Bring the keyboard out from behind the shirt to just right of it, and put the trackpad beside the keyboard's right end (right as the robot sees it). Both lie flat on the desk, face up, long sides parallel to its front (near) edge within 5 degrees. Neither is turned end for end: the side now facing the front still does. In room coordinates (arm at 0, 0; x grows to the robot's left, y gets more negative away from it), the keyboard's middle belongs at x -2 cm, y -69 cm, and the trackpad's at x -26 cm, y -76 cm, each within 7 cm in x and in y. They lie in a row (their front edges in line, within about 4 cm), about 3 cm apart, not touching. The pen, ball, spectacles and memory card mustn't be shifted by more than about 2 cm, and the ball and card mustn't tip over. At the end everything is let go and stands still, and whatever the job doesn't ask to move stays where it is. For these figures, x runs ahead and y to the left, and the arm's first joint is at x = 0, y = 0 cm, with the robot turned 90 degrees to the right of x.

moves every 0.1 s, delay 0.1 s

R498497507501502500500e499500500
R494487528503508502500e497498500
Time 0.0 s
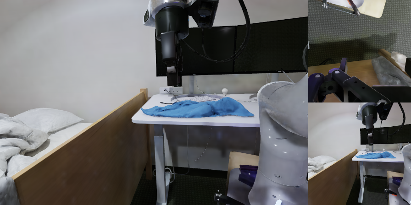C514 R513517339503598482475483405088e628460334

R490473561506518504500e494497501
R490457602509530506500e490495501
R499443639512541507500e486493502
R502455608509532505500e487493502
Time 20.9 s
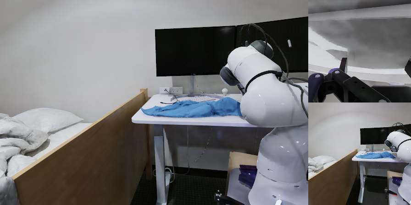C514 R721574525569566530450514585088e601506425

R500498514501500496500
R499496513501499496500
R498496513501499496500
R498496512501499497500
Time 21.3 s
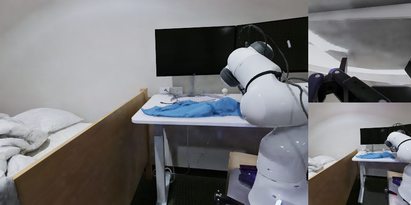C514 R722575525570565530450514585088e601508425

R498496512501499497500
R498496512501499497500
R498496512501499497500
R498496512501499497500
R498497511501500497500
R499497508
R500498505
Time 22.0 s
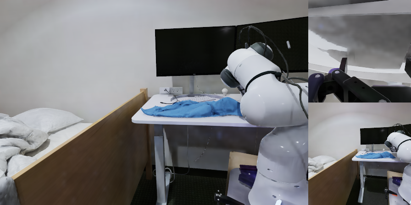C514 R721575528570564531450514585088e601508425

R500498502
R500497501
R499497501
R499497501
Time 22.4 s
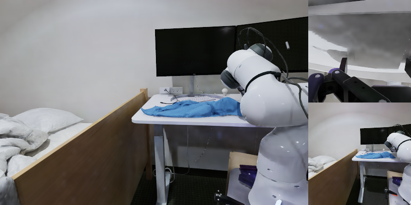C514 R721575528571563531450514585088e601510426

R499497501
R499498500
R499498500
hold
hold
R499498500
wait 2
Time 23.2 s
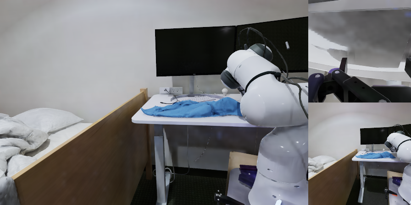C514 R722574529571563531450514585088e601510426

hold
hold
hold
hold
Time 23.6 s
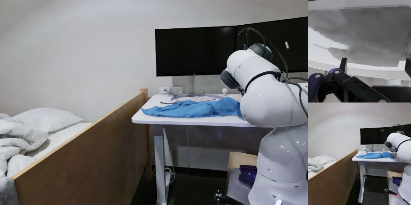C514 R721574529571563531450514585088e601510426

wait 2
R501500498
R502500497500502500500
R505500495500503500500
R507500493500504500500
R508501492500505500500
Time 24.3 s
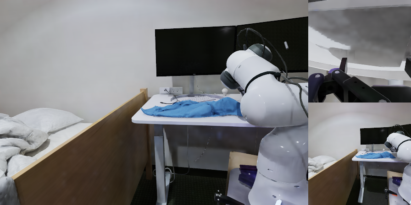C514 R722574528572563530452515586088e601510426

R508501492501506499500
R509501492501507499500
R510502491500507499500
R512502490500508499500
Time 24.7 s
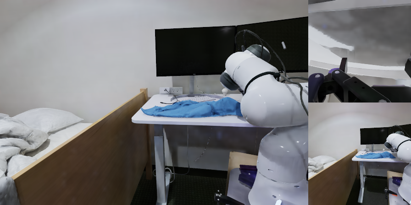C514 R724573526574562526457514589088e600511426

R513503489500508499500
R514503488500508498500
R514504488499508498500
R513504488499508498500
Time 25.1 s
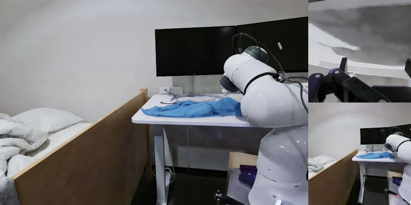C514 R727573523577561521464514592088e600513427

R513503488500508499500
R512503488500508499500
R512503487499508499500
R511503488499508499500
